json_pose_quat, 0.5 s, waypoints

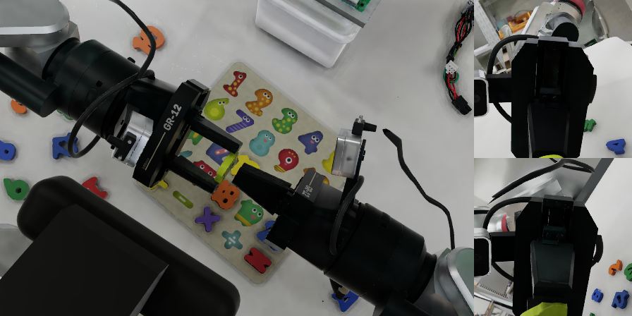R 232 -5 188, -1 100 0, 50 0 -87, 0. L 232 33 189, 1 -100 0, -91 -1 -41, 38. Camera 148 -45 826, 15 10 -98, 54 -84 0
{"right": {"position": [0.232, -0.005, 0.188], "rotation": [0.683, -0.683, -0.187, -0.178], "gripper": 0.000}, "left": {"position": [0.232, 0.033, 0.189], "rotation": [0.380, 0.386, -0.594, 0.595], "gripper": 0.038}}

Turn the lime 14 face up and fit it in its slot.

{"right": {"position": [0.233, -0.009, 0.189], "rotation": [0.683, -0.684, -0.185, -0.181]}, "left": {"position": [0.234, 0.036, 0.191], "rotation": [0.380, 0.387, -0.591, 0.597], "gripper": 0.028}}
